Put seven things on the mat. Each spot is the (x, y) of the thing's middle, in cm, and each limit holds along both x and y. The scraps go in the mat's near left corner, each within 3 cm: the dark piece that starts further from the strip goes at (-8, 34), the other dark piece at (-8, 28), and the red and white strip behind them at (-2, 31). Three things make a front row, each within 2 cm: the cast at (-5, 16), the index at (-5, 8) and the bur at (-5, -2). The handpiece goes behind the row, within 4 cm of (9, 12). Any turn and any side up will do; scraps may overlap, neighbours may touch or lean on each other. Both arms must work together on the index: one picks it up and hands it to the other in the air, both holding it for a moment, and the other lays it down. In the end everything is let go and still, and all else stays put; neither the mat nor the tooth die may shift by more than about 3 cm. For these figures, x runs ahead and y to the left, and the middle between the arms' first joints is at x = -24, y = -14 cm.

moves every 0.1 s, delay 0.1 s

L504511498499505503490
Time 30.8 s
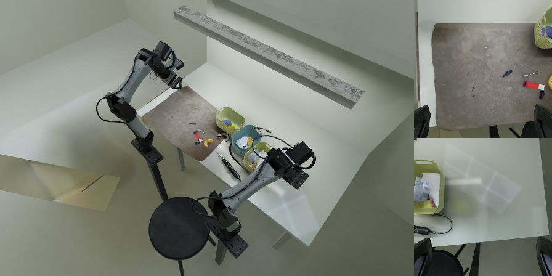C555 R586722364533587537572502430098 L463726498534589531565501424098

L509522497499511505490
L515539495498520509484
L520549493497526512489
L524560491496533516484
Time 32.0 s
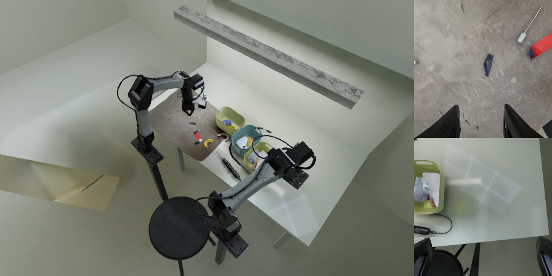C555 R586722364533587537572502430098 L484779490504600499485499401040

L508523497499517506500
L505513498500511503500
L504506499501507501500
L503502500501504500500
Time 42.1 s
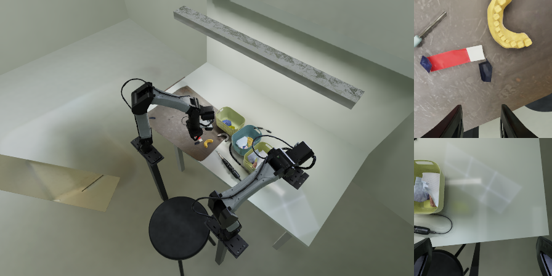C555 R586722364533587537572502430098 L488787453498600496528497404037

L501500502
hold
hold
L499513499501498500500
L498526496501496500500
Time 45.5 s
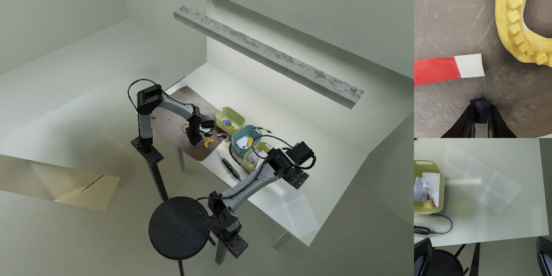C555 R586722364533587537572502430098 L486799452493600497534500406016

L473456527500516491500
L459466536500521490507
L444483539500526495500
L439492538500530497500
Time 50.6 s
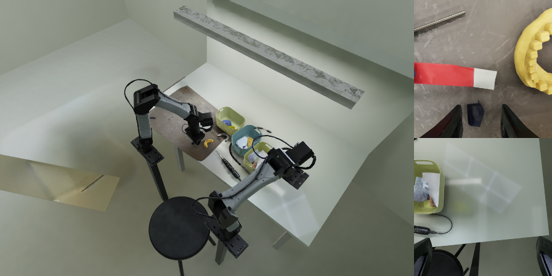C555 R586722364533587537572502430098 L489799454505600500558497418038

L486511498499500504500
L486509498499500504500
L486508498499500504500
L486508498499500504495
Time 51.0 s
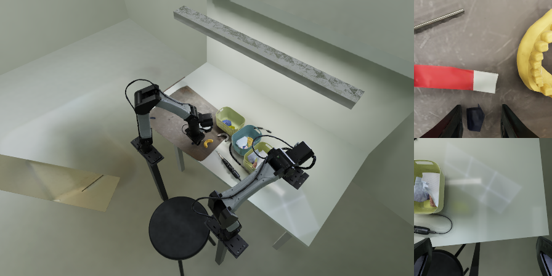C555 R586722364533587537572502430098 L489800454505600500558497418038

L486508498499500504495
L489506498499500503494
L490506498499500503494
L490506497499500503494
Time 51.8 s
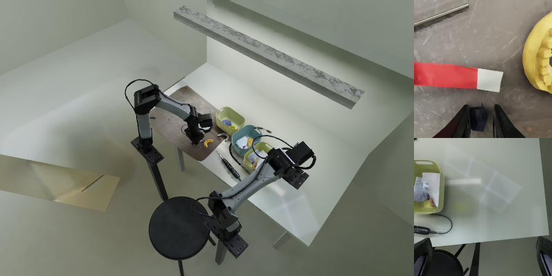C555 R586722364533587537572502430098 L488801454505600501558498418023

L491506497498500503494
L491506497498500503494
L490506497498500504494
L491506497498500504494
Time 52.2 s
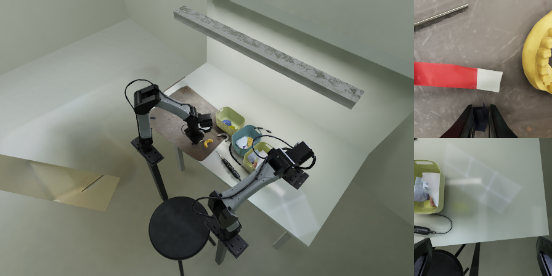C555 R586722364533587537572502430098 L488801454505600501558498418016

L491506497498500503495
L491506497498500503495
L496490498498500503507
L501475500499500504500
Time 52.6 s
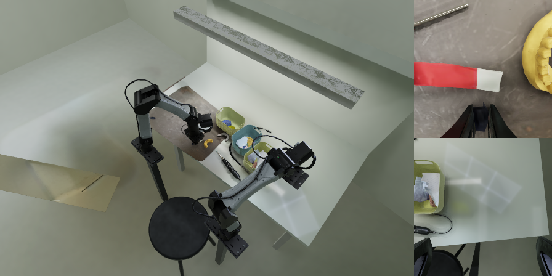C555 R586722364533587537572502430098 L488801454504600501558498418016

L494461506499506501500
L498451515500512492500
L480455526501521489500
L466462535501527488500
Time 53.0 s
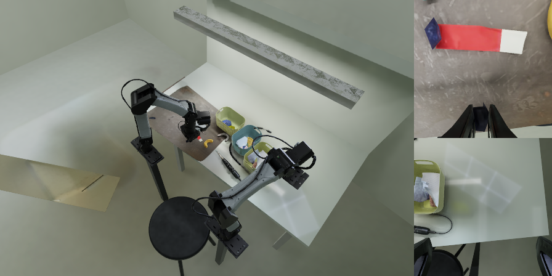C555 R586722364533587537572502430098 L480794456496600499554502416016

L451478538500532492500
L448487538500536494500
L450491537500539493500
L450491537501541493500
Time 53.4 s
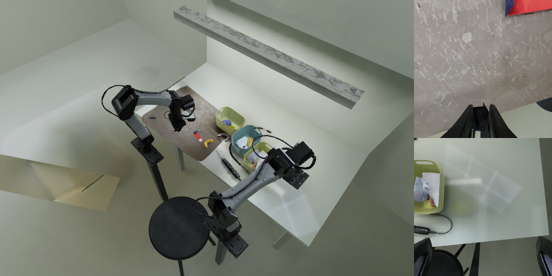C555 R586722364533587537572502430098 L462788470501600498536498407016

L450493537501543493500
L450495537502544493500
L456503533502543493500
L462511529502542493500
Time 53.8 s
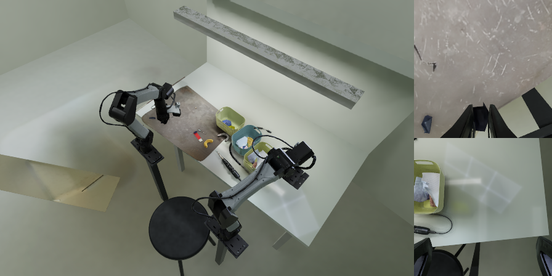C555 R586722364533587537572502430098 L441789484503600495505495400016

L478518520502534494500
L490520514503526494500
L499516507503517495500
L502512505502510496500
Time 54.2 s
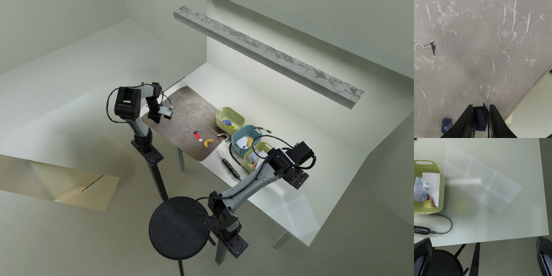C555 R586722364533587537572502430098 L434796488504600493481494402016

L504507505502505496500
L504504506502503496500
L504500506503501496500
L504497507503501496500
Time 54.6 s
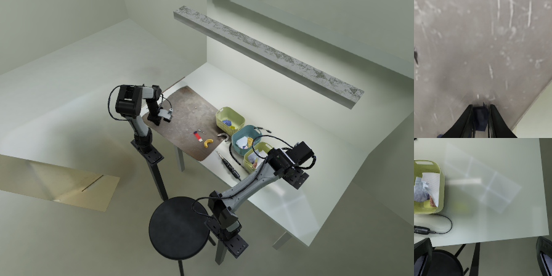C555 R586722364533587537572502430098 L434800487504600492475494403016

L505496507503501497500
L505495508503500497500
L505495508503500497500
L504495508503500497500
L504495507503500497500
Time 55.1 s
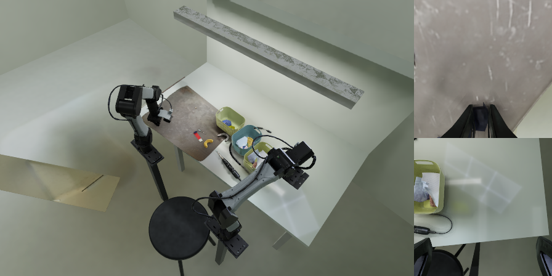C555 R586722364533587537572502430098 L434801487505600492475494403016

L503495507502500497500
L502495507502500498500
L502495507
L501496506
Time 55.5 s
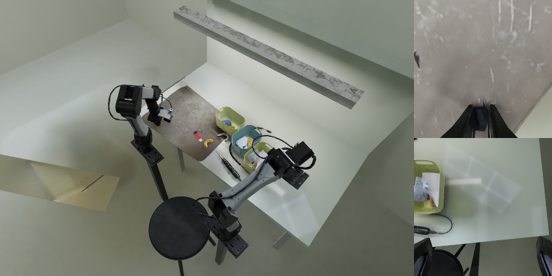C555 R586722364533587537572502430098 L435800487507599493475495403016

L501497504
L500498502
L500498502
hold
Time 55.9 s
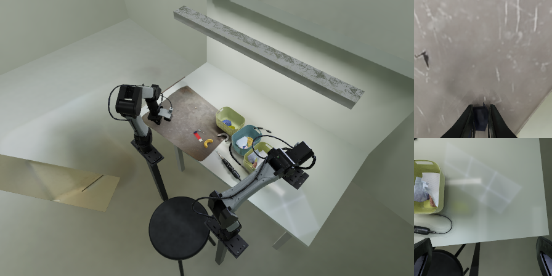C555 R586722364533587537572502430098 L435800489508600494475496403016

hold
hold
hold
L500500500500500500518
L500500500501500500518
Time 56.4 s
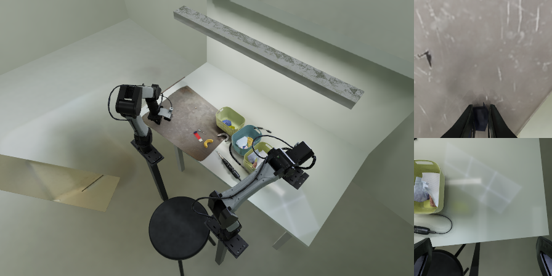C555 R586722364533587537572502430098 L435800489508600494475496403023

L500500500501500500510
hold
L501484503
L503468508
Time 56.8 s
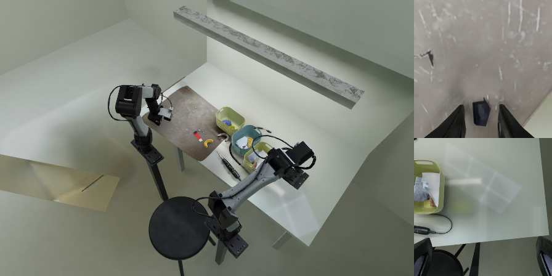C555 R586722364533587537572502430098 L435799489508600494475497403033

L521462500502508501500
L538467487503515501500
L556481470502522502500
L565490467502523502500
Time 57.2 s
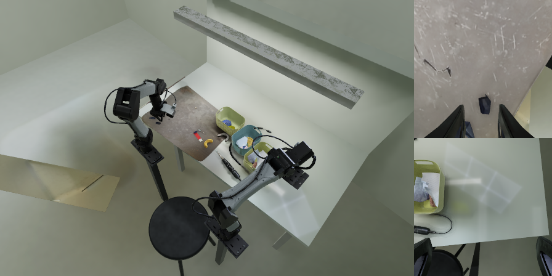C555 R586722364533587537572502430098 L444788486507600495461498408033

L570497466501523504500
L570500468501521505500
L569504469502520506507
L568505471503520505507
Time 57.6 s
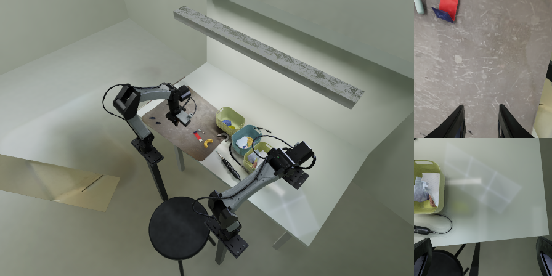C555 R586722364533587537572502430098 L470785472505600494432498427034

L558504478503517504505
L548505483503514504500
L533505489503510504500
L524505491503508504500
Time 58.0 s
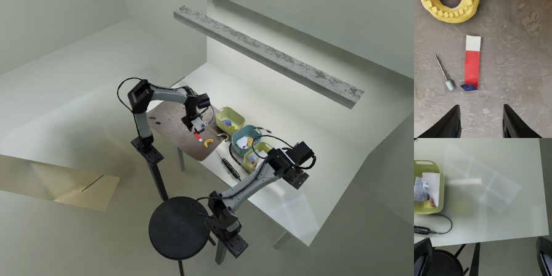C555 R586722364533587537572502430098 L491785463502600494416498445041

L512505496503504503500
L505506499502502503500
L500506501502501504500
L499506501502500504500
